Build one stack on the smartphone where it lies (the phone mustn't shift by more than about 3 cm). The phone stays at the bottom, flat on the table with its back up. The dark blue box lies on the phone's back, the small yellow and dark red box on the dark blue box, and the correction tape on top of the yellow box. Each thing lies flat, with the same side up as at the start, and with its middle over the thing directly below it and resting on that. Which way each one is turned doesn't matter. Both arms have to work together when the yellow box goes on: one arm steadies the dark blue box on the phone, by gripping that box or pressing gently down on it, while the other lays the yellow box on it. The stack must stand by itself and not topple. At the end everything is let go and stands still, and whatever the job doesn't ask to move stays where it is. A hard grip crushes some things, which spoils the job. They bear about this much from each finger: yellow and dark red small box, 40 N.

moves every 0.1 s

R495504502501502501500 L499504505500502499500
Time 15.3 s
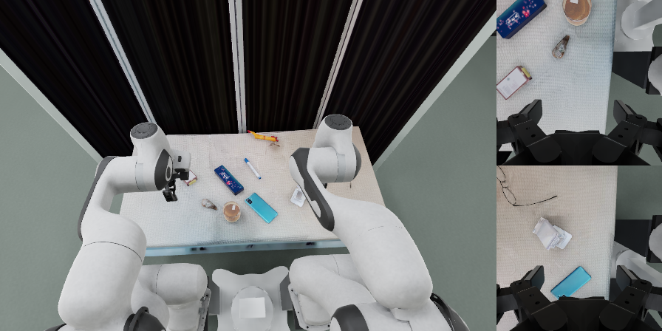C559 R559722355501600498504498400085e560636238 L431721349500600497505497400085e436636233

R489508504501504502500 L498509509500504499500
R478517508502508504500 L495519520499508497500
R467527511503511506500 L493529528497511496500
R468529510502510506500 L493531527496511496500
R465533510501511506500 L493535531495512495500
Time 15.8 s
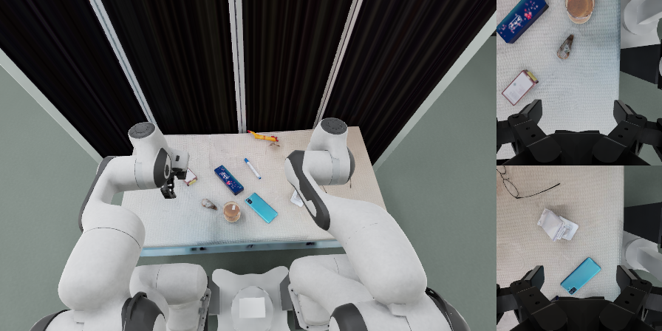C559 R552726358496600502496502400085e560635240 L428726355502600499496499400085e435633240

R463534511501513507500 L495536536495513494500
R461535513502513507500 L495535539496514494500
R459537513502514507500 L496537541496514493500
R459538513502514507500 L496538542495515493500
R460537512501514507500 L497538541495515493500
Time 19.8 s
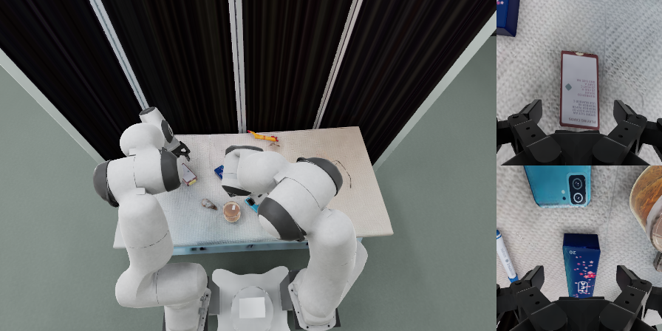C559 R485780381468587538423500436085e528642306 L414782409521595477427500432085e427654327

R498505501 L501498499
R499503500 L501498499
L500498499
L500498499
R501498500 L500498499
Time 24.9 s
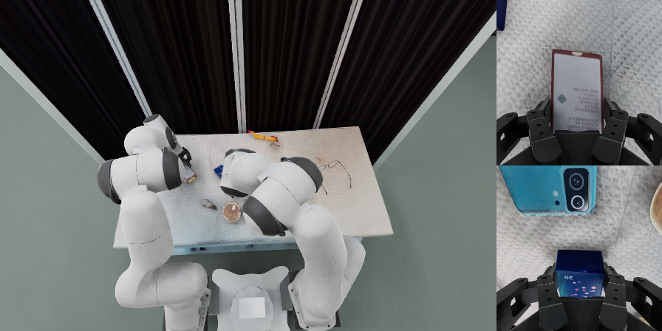C559 R482792384468587538424501435046e519649311 L416790408522595478427501432058e426657330

R500461499 L500458494
R501462500 L499466492
R503467500 L498475491
R505474499 L498484489498499503490
R506480497 L498490489498499503490
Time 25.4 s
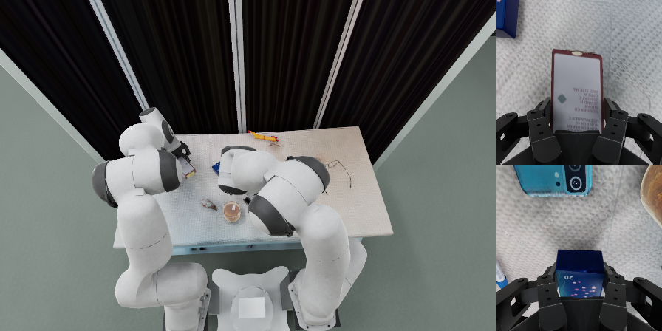C559 R481786385468587538424501435046e523646310 L416781409523595479427503432058e426654327

R506483496 L498493488498499503490
R505484495 L497493489498499503490
R505484495 L497493489498499503490
R504484495 L497493489498499503490
R503486497 L497493489498499503490
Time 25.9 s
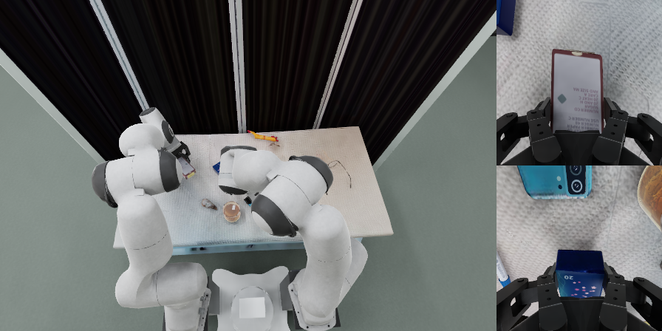C559 R482784384468587538424500435046e524645309 L416781409523595479427502431058e426653326

R502489498 L497494491498500503490
R501495499 L498495494
L499497497
R499503500
R499505501 L501502501
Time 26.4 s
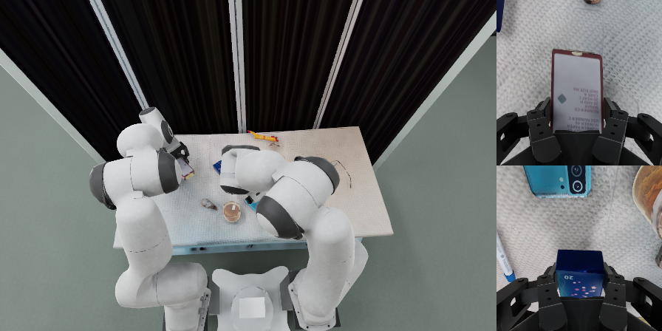C559 R483780383467586538424500435046e527643307 L416779406521595477427500431058e427651325

R498504501 L501503501
R499504502 L501503502
R499504502 L500502502
R499504502 L499502502
R499504502 L499502502
R499504502 L499502502
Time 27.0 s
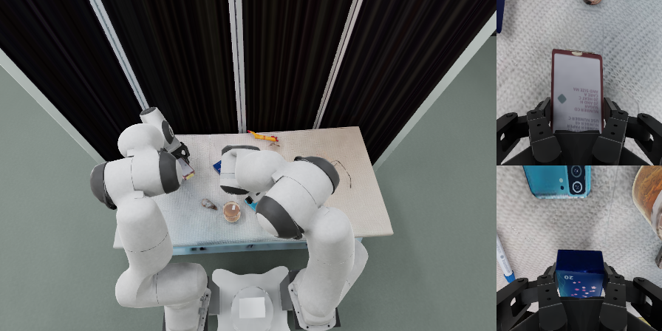C559 R483781383467587538424500435046e527643307 L416779406521595477427499431058e427651325

R498503502 L499502502
R498502502 L500502502
R498501503 L500502502
R498500503 L500502502
R498499503 L500502502
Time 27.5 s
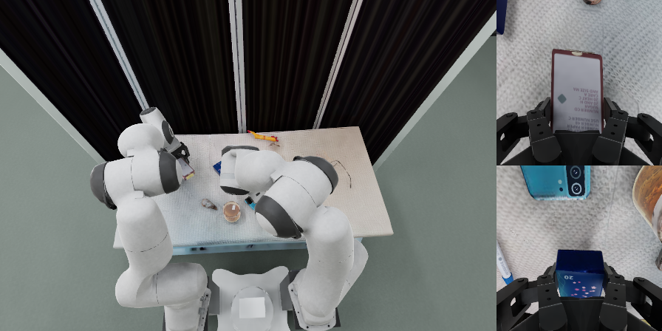C559 R482782383467587538424500435046e526643308 L416779406521595477427499431058e427651325

R499499502 L500502502
L500502502
L500501503
L500500503
L500500503
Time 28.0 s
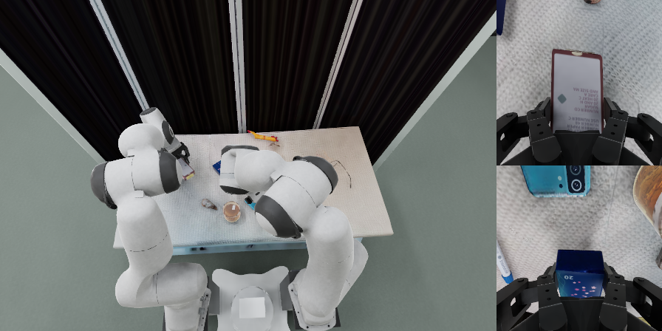C559 R482781384467587538424500435046e526643308 L416780406521595477427499431058e427652325

hold
hold
hold
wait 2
R505500495500499499490 L505497497
R511500490500498499490 L510493495501499500490
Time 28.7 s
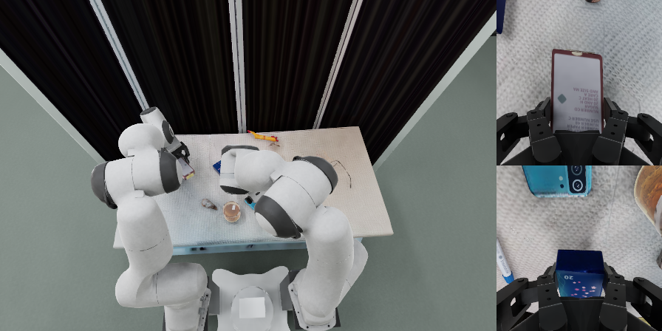C559 R483781384467587538424500435046e526643308 L416780407521595477427499432058e427652325

R523500481500495499490 L520486489501498500490
R533500471499493499490 L530478483501497500490
R531497470500492500490 L529476481501497499490
R534492466500491502490 L533471475501496499490
R535487464501490502490 L534469472501496499490
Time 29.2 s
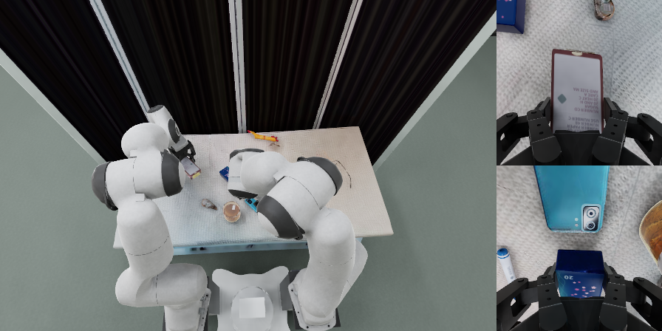C559 R492785378469589535427501432046e529642306 L425775405521595477429498430058e430648322

R537485463501489503490 L536468469501495499490
R540485461501489503490 L539471467501495499490
R541485460501489503490 L541474466501495499490
R541486461501489503490 L540477467502495499490
R540486460502489503490 L542483467502495499490
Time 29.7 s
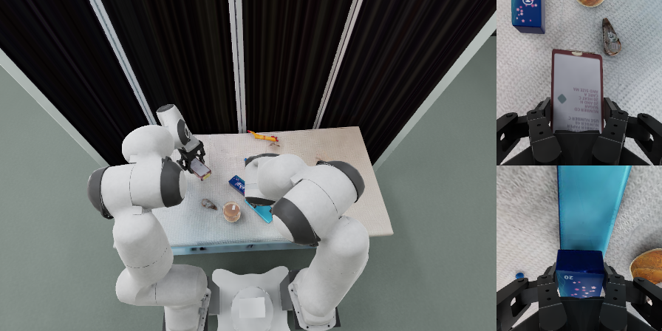C559 R506785367467589530434501425046e537636301 L439767398521595477432497427058e434642313

R540487460502488503490 L543487466502494498490
R538487461502489503490 L543491466502494498490
R535490464502490504490 L544493466502494497490
R531493466502490504490 L544493466502494497490
R528495469502491504490 L543493467502494497490
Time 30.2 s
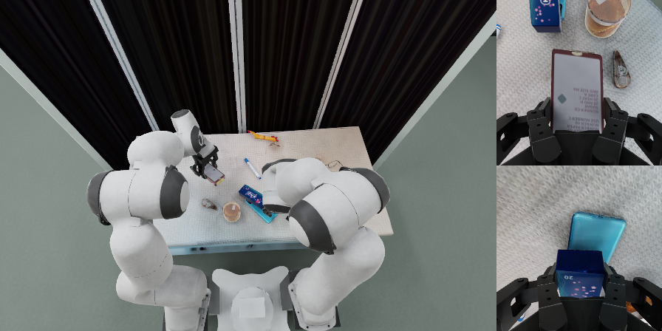C559 R520785357464590526442500419046e545632296 L455766390521595478435497424058e437638306

R521500474502492503490 L543493467502494498490
R515503479502494503490 L544493467502493498490
R510505483503495503490 L543493467502493498490
R506506488503496503490 L543494467502493497490
R505507491502497503490 L542495467502494497490
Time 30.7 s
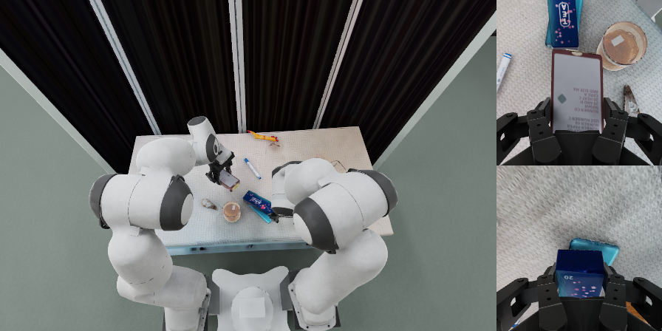C559 R525787352462589524446500416046e548632295 L472766382522595480438497421058e441635301

R503509493502498502490 L539496468502494498490
R503509494 L539499468502494498490
R503509495 L539502468502493498490
R503507496 L537504469502494498490
R503506497 L536507469501494498490
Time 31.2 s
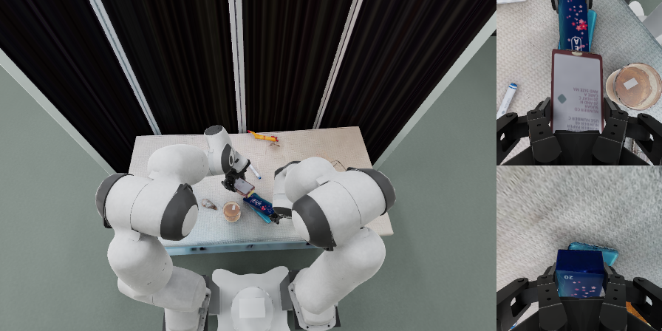C559 R525789352460589524447500415046e547632297 L488769374523596481442498419058e444635298

R503506497 L535510470501494498490
R503505497 L533511472501493498490
R503505497 L530516475501494498490
R503505497 L526519478501495498490
R503505497 L522521482500495499490
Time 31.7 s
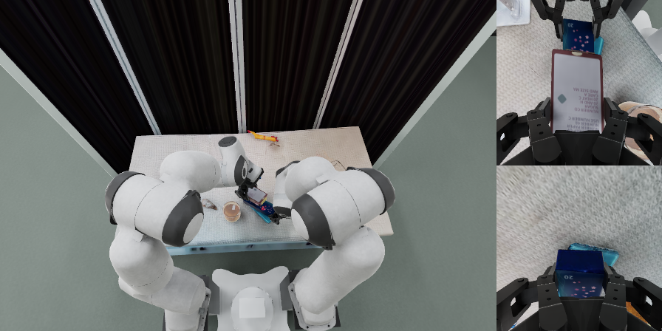C559 R525789352460588525447500415046e547633297 L501773367524596483445500416058e448635298

R503504497 L514518487500496499490
R502502496 L510518490500496499490
R501501496 L507516492500496499490
R501500497 L506515493500496499490
R501500497 L505513493500497498490
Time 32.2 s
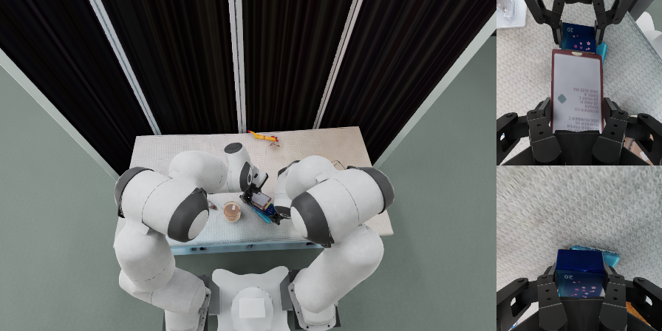C559 R526790351459588525447500415046e547633298 L505779364524596483446499416058e450637301

R501500497 L505511494500497498490
R501500497 L504510494500497498490
R501500497 L504510495
R500500497 L503510495
R500500498 L503509495
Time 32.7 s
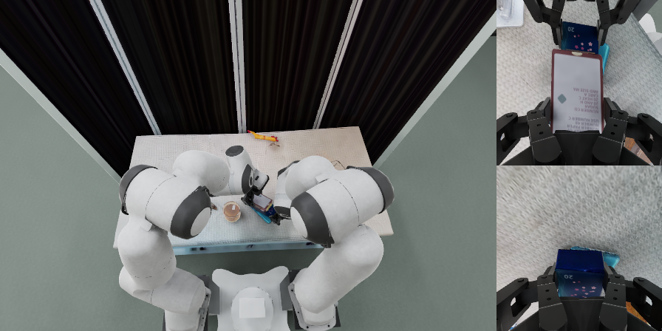C559 R526790351460588525447500415046e547633298 L506782363525595483447499415058e452638303

L503508496
L502506496
L502504497
L501503497
L501502498
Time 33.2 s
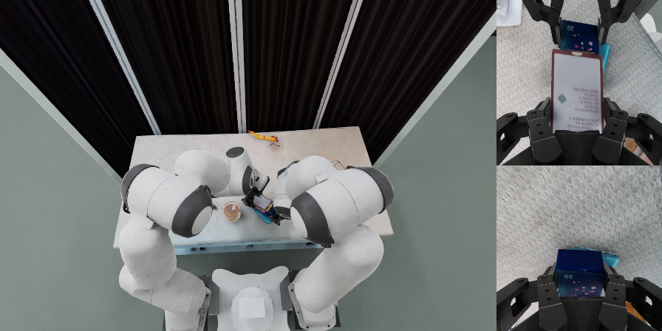C559 R526790351460588525447500415046e547633298 L507783363525595483448499415058e452639304

L501502498
L500502497
L499502497
L498501497
L498500498
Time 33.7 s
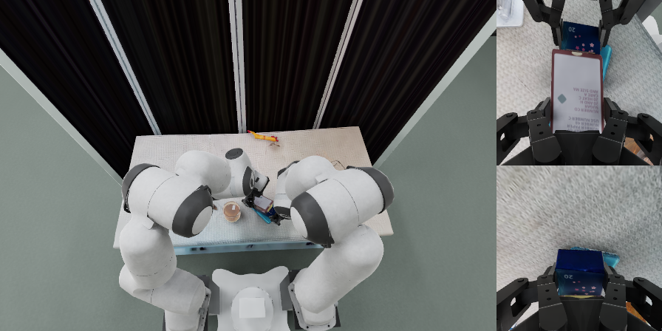C559 R526790351460588525447500415046e547633298 L507784363526595484449500414058e452639304

hold
hold
hold
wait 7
L500499500500500500527
L500498500500500500527
